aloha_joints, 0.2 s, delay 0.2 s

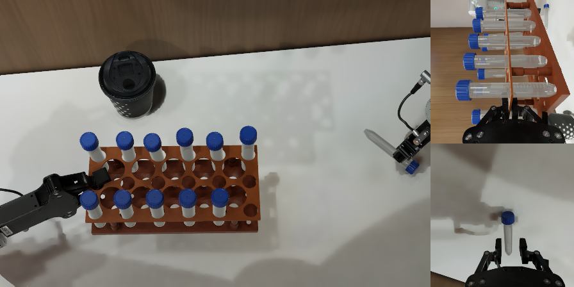R joints 97 23 -135 -37 -107 -50 -53, 593 -301 57, 10 8 -99, -62 79 1, 26. L joints -69 57 92 -74 30 -49 31, 527 150 199, 35 -94 0, 0 1 -100, 4. Camera 208 35 970, 42 -4 -91, -10 -100 0
[-1.204, 1.001, 1.597, -1.284, 0.531, -0.853, 0.537, 0.06, 1.685, 0.399, -2.365, -0.642, -1.872, -0.871, -0.919, 0.37]

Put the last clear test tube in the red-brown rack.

[-1.204, 1.001, 1.597, -1.284, 0.531, -0.853, 0.537, 0.00, 1.640, 0.391, -2.273, -0.594, -2.018, -0.874, -0.983, 0.36]
